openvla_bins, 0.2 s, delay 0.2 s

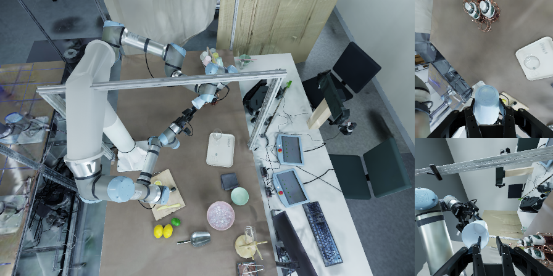R -92 -204 1585, 69 -71 14, 14 32 94, 40. L -33 -271 1554, -60 41 69, 67 73 14, 59. Camera 1770, 0 -46 -89

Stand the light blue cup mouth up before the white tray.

130 126 128 128 128 128 58 128 128 128 128 128 128 116
